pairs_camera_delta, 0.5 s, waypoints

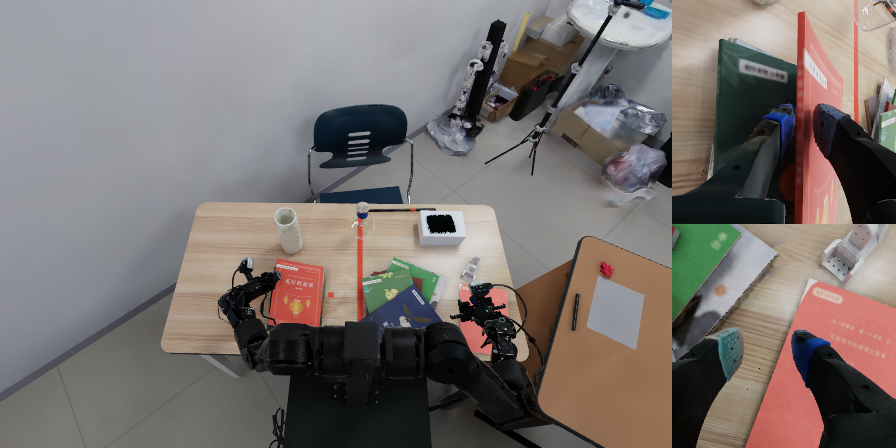R 408 240 1152, -12 -20 97, 98 -18 9, 31. L -195 173 1226, 57 -28 78, 68 -36 -63, 13. Camera 1218, -2 -53 -85

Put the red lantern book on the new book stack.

R: grip=-1 | L: position x=+1 y=+18 z=+24 rotation rx=-0.3 ry=-9.4 rz=+6.3 grip=+27
